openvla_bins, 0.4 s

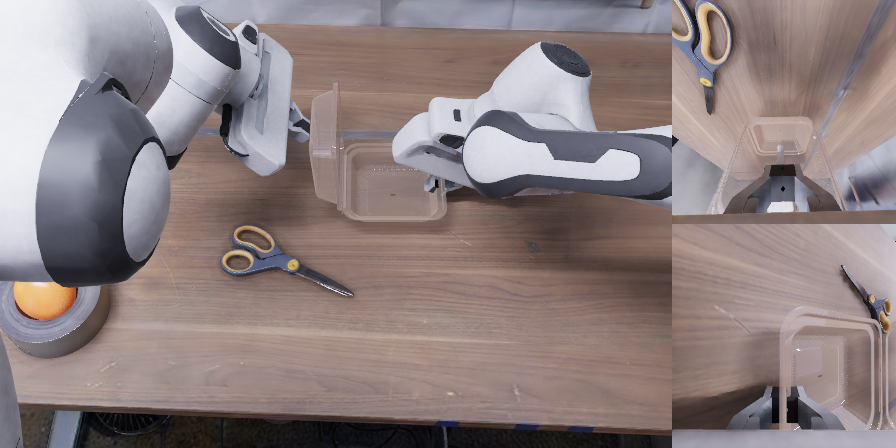R 150 -57 1040, -44 50 75, -90 -26 -35, 2. L -47 -130 951, 69 41 59, 2 -83 55, 0. Camera 872, 0 -56 -83

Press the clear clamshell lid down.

128 132 133 128 128 128 0 163 126 122 128 97 149 0
